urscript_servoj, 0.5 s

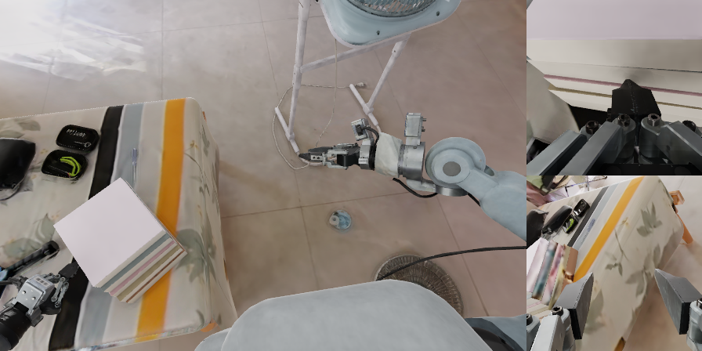R joints -154 -3 119 124 123 -32 -5, 432 -106 186, 43 79 -43, 51 -61 -61, 54. L joints 144 -53 -109 -121 -42 3 55, 270 447 103, 74 -36 -57, -59 -75 -29, 0. Camera 105 47 788, 42 -6 -90, -14 -99 0
servoj([-2.6831, -0.0589, 2.0746, 2.1672, 2.1535, -0.5540, -0.0870]) # right
rq_move(120) # right
servoj([2.5199, -0.9321, -1.9057, -2.1043, -0.7272, 0.0512, 0.9643]) # left
rq_move(255) # left

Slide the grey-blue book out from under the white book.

servoj([-2.7197, -0.2447, 2.0460, 2.0712, 2.2770, -0.5541, -0.0998]) # right
rq_move(122) # right
servoj([2.5143, -0.8996, -1.9178, -2.1652, -0.7438, 0.1172, 0.9223]) # left
